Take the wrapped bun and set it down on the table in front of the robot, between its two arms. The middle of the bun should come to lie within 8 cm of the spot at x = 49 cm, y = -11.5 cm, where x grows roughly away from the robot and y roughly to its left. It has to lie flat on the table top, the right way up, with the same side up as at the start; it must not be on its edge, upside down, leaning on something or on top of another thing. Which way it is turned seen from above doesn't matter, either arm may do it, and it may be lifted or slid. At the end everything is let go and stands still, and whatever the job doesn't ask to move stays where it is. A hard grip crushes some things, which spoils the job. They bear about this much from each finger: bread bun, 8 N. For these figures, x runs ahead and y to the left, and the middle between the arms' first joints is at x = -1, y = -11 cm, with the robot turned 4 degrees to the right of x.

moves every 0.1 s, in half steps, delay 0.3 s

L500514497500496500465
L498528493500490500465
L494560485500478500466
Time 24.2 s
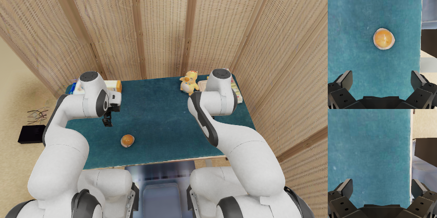C558 R550711373501600500504500400085e554627254 L424711371501600501504501400085e429626252

L491590478500468500480
L488630469500456500494
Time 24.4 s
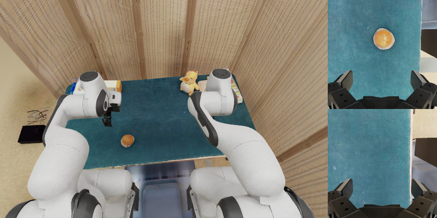C558 R550711373501600500504500400085e554627254 L424711371501600501505501400070e429626252

L488656463498448499500
L490676460498442499500
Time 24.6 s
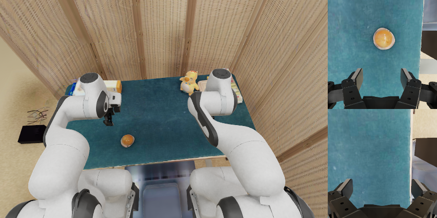C558 R550711373501600500504500400085e554627254 L423716371501600501511501401050e430626252

L492684461496440499500
L492682467496440499500
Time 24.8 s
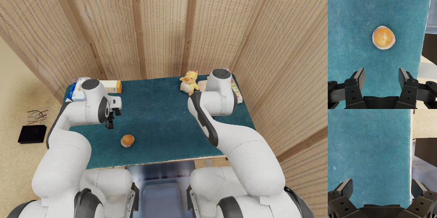C558 R550711373501600500504500400085e554627254 L422725368500600502523502403050e431626253

L494678471494440498500
L496658479494450498500
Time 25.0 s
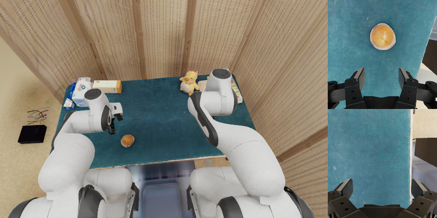C558 R550711373501600500504500400085e554627254 L421738365500600503537502407050e432625257

L498642483494458498500
L502612491494472498500
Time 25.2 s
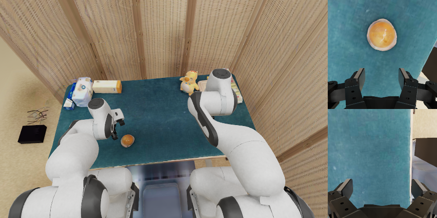C558 R550711373501600500504500400085e554627254 L420750363499600503551503414050e433622265

L504588495495482496500
L504556498495490496500
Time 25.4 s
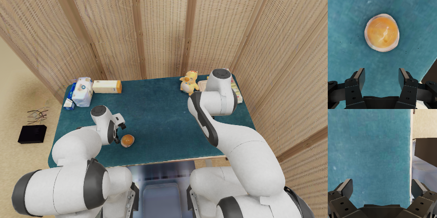C558 R550711373501600500504500400085e554627254 L420761362499600502560503420050e432619276

L503530502497494498500
L501514506
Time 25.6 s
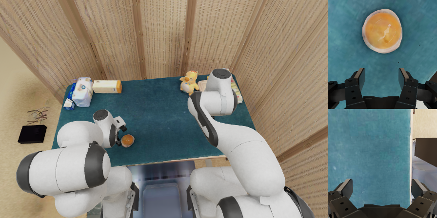C558 R550711373501600500504500400085e554627254 L420768361499600501564502423050e431618286

L502504507
L502504504
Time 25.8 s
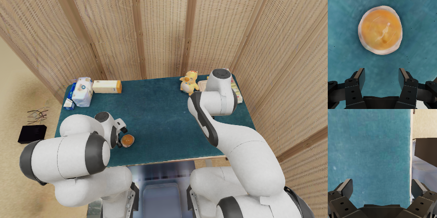C558 R550711373501600500504500400085e554627254 L420771360500600500564500423050e430618291

L503506502
L502506501
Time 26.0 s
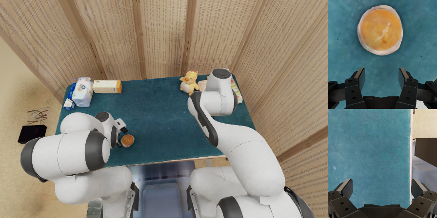C558 R550711373501600500504500400085e554627254 L420771361500600500564500424050e430618292

L502506501
L502506501
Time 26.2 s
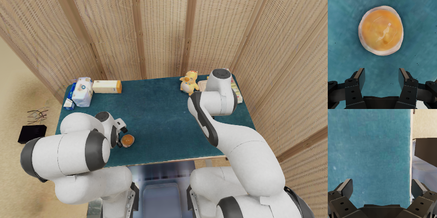C558 R550711373501600500504500400085e554627254 L420771361500600500565500424050e430618292

L502506501
L502506501
L503506502
L503506502
L502506501
L502504501
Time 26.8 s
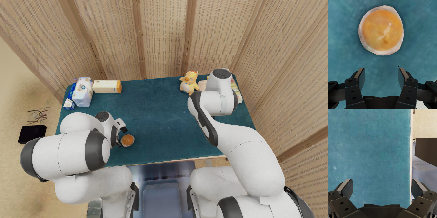C558 R550711373501600500504500400085e554627254 L420771361500600500565500424050e430618292

L502504501
L502504501
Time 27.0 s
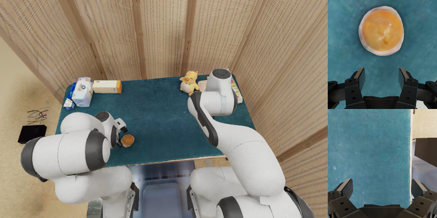C558 R550711373501600500504500400085e554627254 L420771361500600500566500424050e430618292

L502504501
L502504501
L502504501
L502504501
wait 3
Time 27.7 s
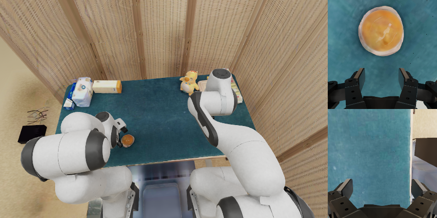C558 R550711373501600500504500400085e554627254 L420771361500600500566500425050e430618293

hold
hold
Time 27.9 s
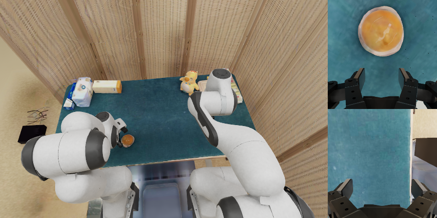C558 R550711373501600500504500400085e554627254 L420772361500600500566500425050e430618293

hold
hold
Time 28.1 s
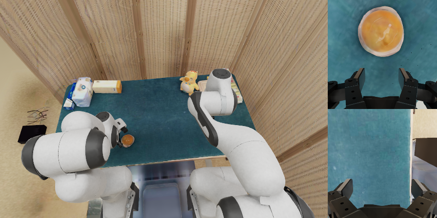C558 R550711373501600500504500400085e554627254 L420772361500600500566500425050e430618294

L500512500
L500526500
L501546498
L501564496
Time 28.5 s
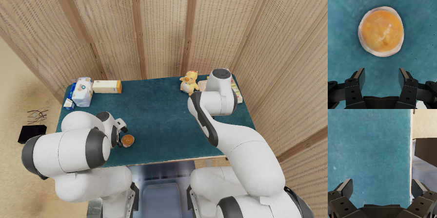C558 R550711373501600500504500400085e554627254 L420772361500600500566500425050e429619294

L512560504
L522552514
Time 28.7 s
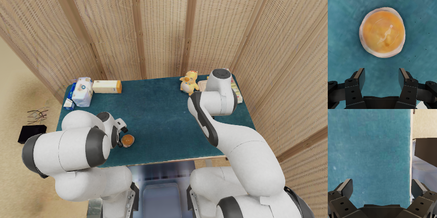C558 R550711373501600500504500400085e554627254 L420773362500600501566501425050e429619297

L532532527
L537516538
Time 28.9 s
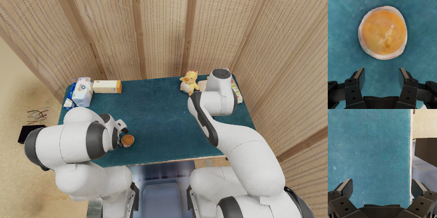C558 R550711373501600500504500400085e554627254 L420778361500600501567501426050e428620304

L545504544
L554498545
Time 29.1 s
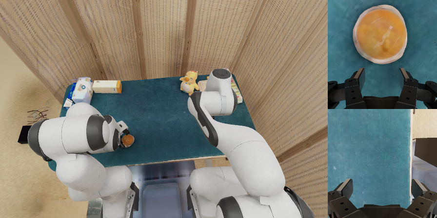C558 R550711373501600500504500400085e554627254 L422781362500600500567500426050e426621310

L571498555
L583500562
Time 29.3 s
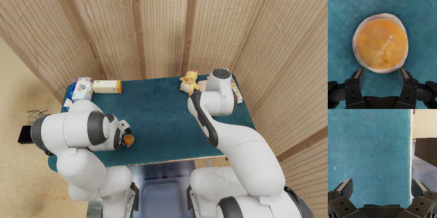C558 R550711373501600500504500400085e554627254 L425782365501600500567500426050e426622313

L597500575
L605502583496504502500
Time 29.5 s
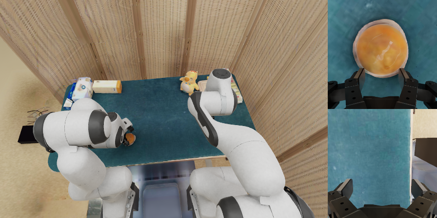C558 R550711373501600500504500400085e554627254 L429782369501600501567501426050e427623314

L607504590496504502500
L607506595496504502500
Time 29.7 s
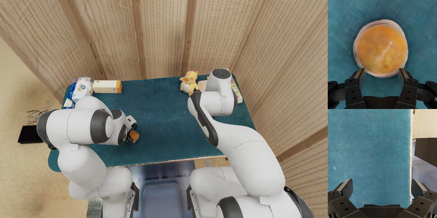C558 R550711373501600500504500400085e554627254 L436781374501600502567501426050e429624317

L603508597495504504500
L600508600496504505500
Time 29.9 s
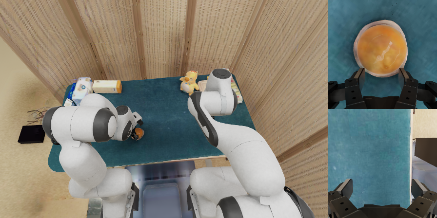C558 R550711373501600500504500400085e554627254 L445781381502600502567500426050e431625320

L589508594496504505500
L581506588498504506500
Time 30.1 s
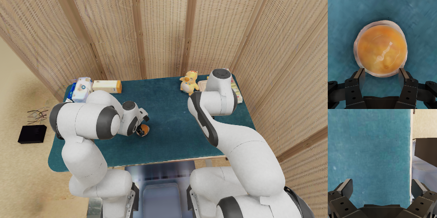C558 R550711373501600500504500400085e554627254 L454781388502600501567499426050e433627324

L562506574498504506500
L546502562498504506500
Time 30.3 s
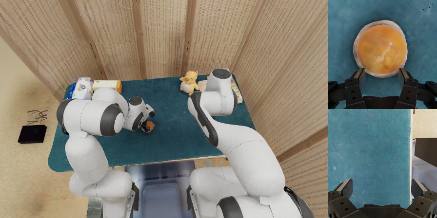C558 R550711373501600500504500400085e554627254 L463781394503600501567499426050e436630329

L530500547498504506500
L517498538500504507500
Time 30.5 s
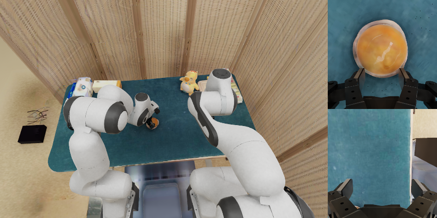C558 R550711373501600500504500400085e554627254 L469782400503600500567498426050e438632332

L500486520500504507500
L485474506500504507500
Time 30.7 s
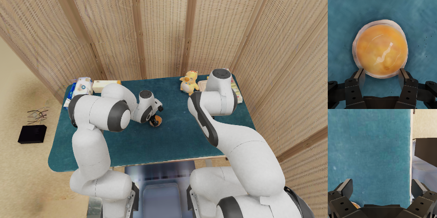C558 R550711373501600500504500400085e554627254 L473782404503600500567498426050e439634335

L475444496500504507535
L470416490500504507535
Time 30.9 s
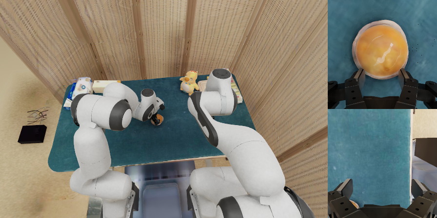C558 R550711373501600500504500400085e554627254 L475783406503600500567498426050e440635336

L468380489502504507534
L471354486501504506523
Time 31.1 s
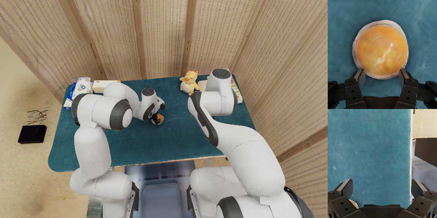C558 R550711373501600500504500400085e554627254 L475782406503600499567497426050e440635336

L473356482502504504511
L474370478502506504500
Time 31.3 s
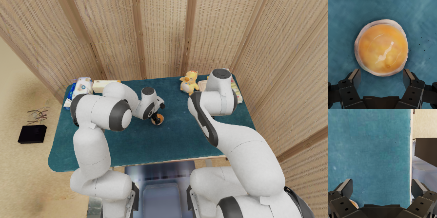C558 R550711373501600500504500400085e554627254 L474778406502600499567498426073e439633333

L475412476502506504500
L476450475499506504500
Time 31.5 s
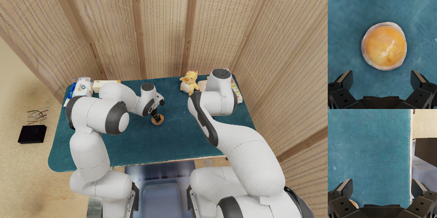C558 R550711373501600500504500400085e554627254 L474768407502600499568498427085e438629327

L478476476498506503500
L480488477496506502500
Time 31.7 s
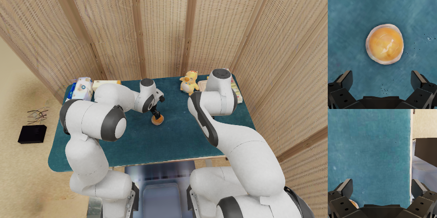C558 R550711373501600500504500400085e554627254 L474760407501600501568500427085e437626322

L482488481498506503500
L482486484499506502500
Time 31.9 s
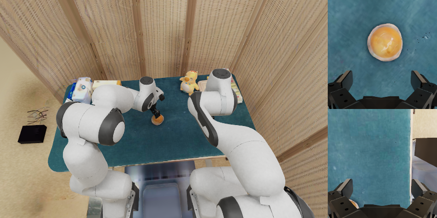C558 R550711373501600500504500400085e554627254 L473758407501600501568500427085e437625319

L482484487499506502500
L482484487499506502500
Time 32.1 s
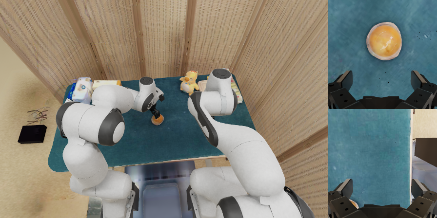C558 R550711373501600500504500400085e554627254 L473759406501600500568500427085e437625319

L482484487499506502500
L482484487499506502500
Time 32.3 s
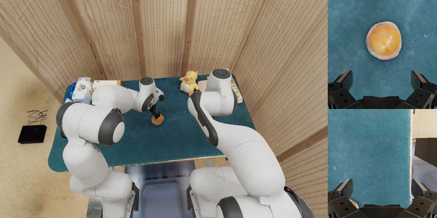C558 R550711373501600500504500400085e554627254 L473759406501600500568500427085e437625319

L482484487499506502500
L482484487
L487484488
L492488491
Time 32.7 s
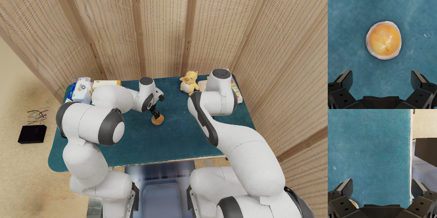C558 R550711373501600500504500400085e554627254 L473759406501600500567499426085e437625319

L495492494
L498494496
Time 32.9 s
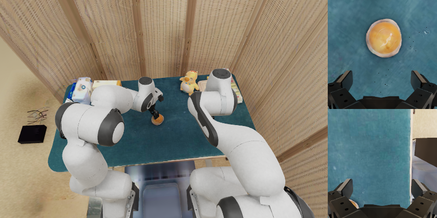C558 R550711373501600500504500400085e554627254 L471758405501600499566499425085e437625318

L498496496
L498496496
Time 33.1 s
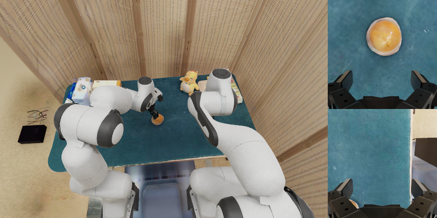C558 R550711373501600500504500400085e554627254 L471757405501600500566499425085e437624317

L498496496
L498496496
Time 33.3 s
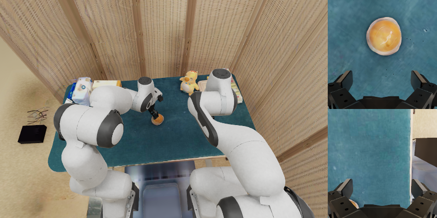C558 R550711373501600500504500400085e554627254 L471757405501600500566499425085e437624317

L500496497
L500496497
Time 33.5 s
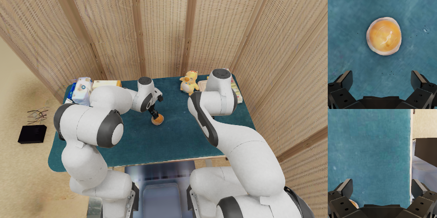C558 R550711373501600500504500400085e554627254 L471757405501600500566499425085e437624317

L498496499
hold
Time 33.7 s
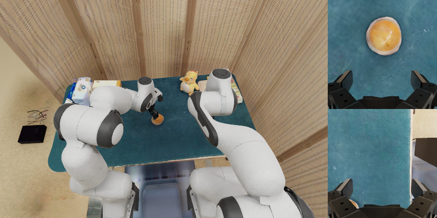C558 R550711373501600500504500400085e554627254 L471757404500600500566499425085e436624317

hold
hold
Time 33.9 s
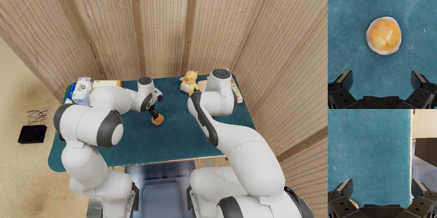C558 R550711373501600500504500400085e554627254 L471757404500600500566499425085e436624317

hold
hold
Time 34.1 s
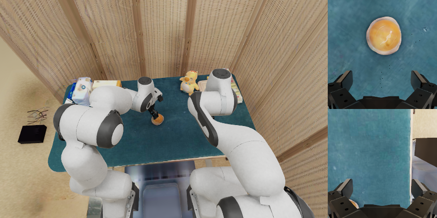C558 R550711373501600500504500400085e554627254 L471757404500600500566499425085e436624317

hold
hold
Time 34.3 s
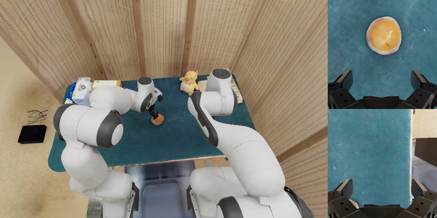C558 R550711373501600500504500400085e554627254 L471757404500600500566499425085e436624317

done
